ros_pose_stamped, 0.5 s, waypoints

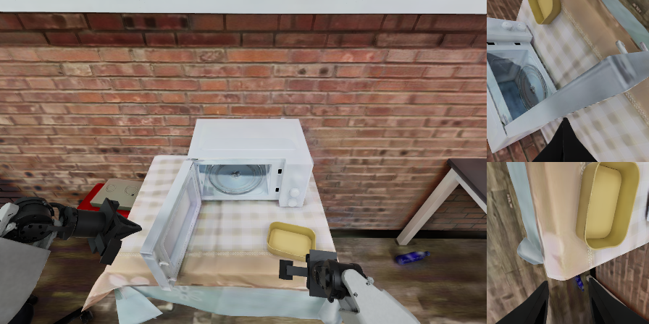R 441 -133 174, 46 0 -89, 88 -10 46, 35. L 492 325 305, 37 -60 -71, -52 50 -69, 0. Base. Camera 156 60 830, 74 0 -67, 0 -100 0
right_pose: {position: {x: 0.4407, y: -0.1326, z: 0.1741}, orientation: {x: 0.722, y: 0.650, z: 0.175, w: 0.160}}
right_gripper: {position: 0.0345}
left_pose: {position: {x: 0.4923, y: 0.3246, z: 0.3045}, orientation: {x: -0.334, y: 0.863, z: -0.373, w: 0.071}}
left_gripper: {position: 0.0000}
base: {forward: 0.0000, left: 0.0000, turn_left: 0.000}

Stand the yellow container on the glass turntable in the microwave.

right_pose: {position: {x: 0.4408, y: -0.1325, z: 0.1741}, orientation: {x: 0.721, y: 0.650, z: 0.176, w: 0.160}}
right_gripper: {position: 0.0352}
left_pose: {position: {x: 0.4922, y: 0.3246, z: 0.3047}, orientation: {x: -0.334, y: 0.863, z: -0.373, w: 0.071}}
base: {forward: 0.0248, left: 0.0042, turn_left: 0.002}
